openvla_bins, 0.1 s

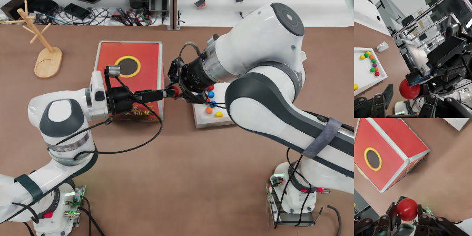R -8 -78 618, -55 23 81, 59 78 18, 35. L -25 -73 626, 93 -19 31, 33 11 -94, 52. Camera 1027, 2 -38 -92

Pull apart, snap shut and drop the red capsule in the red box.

128 128 128 128 128 128 1 128 128 128 128 128 128 146
